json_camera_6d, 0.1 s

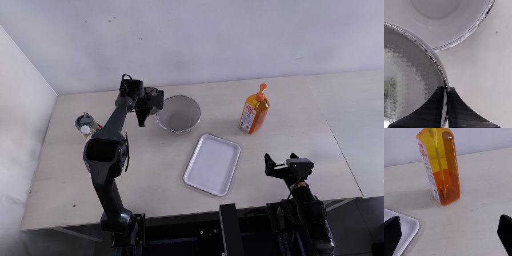R 329 108 832, -11 -62 77, 99 0 15, 100. L -195 -62 955, 3 33 94, 2 94 -33, 5. Camera 937, -3 -53 -85
{"right": {"position": [0.329, 0.108, 0.832], "rotation": [0.093, -0.781, -0.618, 0.989, 0.001, 0.147], "gripper": 0.100}, "left": {"position": [-0.195, -0.062, 0.955], "rotation": [0.999, -0.031, -0.016, 0.024, 0.943, -0.333], "gripper": 0.005}}

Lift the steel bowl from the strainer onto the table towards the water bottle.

{"right": {"position": [0.329, 0.108, 0.832], "rotation": [0.093, -0.781, -0.618, 0.989, 0.001, 0.147], "gripper": 0.100}, "left": {"position": [-0.274, -0.048, 0.963], "rotation": [0.980, -0.183, 0.081, 0.200, 0.917, -0.344], "gripper": 0.000}}
